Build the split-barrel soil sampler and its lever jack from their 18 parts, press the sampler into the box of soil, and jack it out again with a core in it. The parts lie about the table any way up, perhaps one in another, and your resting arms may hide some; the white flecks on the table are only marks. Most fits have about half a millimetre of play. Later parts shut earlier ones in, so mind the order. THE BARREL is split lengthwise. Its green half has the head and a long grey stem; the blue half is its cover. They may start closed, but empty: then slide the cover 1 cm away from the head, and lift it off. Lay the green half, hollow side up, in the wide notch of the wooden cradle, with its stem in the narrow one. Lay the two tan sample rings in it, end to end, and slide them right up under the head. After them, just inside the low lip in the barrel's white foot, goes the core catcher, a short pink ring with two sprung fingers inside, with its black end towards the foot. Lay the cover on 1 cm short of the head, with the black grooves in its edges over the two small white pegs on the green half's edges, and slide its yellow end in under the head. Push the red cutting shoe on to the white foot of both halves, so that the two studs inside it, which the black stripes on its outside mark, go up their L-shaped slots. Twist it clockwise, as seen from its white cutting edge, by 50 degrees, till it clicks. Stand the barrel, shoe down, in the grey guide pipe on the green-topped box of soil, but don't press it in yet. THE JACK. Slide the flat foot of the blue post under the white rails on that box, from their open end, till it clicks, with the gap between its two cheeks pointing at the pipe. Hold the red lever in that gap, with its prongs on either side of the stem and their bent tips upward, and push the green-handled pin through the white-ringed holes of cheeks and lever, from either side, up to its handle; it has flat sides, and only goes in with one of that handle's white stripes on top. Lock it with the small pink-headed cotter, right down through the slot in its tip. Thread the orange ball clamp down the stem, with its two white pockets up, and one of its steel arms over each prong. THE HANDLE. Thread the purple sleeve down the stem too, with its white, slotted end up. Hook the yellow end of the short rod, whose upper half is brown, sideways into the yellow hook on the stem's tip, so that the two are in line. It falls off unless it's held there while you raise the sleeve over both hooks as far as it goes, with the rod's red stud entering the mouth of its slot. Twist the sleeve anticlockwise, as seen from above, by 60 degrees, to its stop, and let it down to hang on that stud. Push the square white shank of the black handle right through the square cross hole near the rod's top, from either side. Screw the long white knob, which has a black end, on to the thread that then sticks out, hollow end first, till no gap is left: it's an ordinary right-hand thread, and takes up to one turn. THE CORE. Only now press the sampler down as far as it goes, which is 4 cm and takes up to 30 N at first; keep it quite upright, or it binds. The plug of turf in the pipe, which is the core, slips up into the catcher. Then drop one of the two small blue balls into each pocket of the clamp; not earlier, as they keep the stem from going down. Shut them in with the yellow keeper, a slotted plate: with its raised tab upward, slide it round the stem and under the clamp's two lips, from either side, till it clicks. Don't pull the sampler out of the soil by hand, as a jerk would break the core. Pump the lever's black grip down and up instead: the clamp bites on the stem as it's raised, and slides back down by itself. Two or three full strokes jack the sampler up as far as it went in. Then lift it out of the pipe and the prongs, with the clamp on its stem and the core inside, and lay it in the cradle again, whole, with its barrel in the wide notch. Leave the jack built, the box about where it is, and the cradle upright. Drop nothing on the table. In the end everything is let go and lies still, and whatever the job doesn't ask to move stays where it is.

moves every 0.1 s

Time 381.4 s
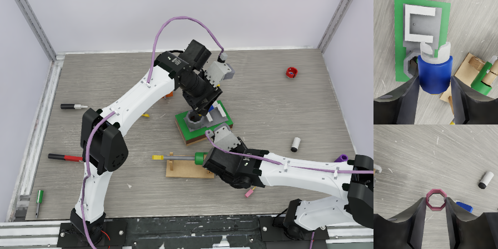C560 R542718349513564576579447531026 L511700383550584519546493412041

R498494476481483480490 L525497489494500495490
R496493478481483480490 L518500490494499497490
R494491480480482480490 L515501492495499498490
R491491483480482481490 L511501494496500498490
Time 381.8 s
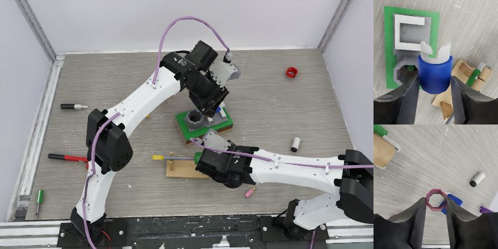C560 R540716345515572568562440549026 L516700381553583517546489412041

R490491485480482481490 L508501495497500499490
R488491488480482481490 L506500497
R487492489479482481490 L505500497
R486492490479481482490 L506500498
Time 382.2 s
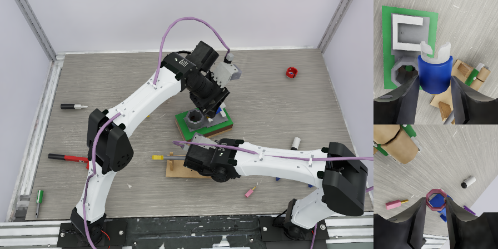C560 R535714344519579559541439568026 L517700380552584517547488412041

R485493491478481483490 L506500498
R485495492478480483490 L505500498
R485497493478481483490 L503500497
R488503495480482484490 L501500498
